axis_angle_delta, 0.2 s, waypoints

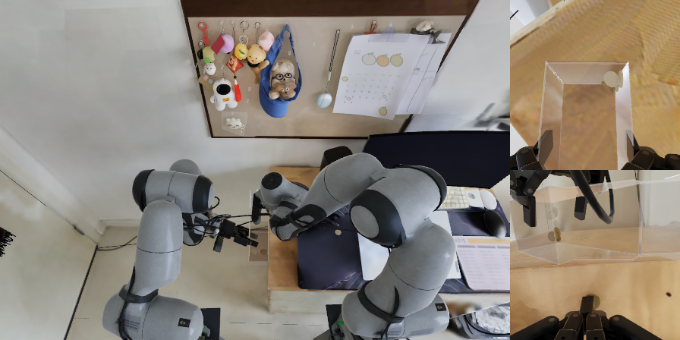R 389 -57 14, 1 -11 -99, 100 -9 2, 2. L 351 40 -73, -30 -91 -29, 69 1 -72, 81. Camera -116 24 1159, 56 1 -83, -2 -100 -3

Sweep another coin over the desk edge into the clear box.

right position: 1.1 3.1 -1.4; rotation: 0.80 0.60 -0.04 3.3
left position: 0.0 0.0 0.0; rotation: -0.97 -0.11 -0.21 0.1; gripper: 4.2
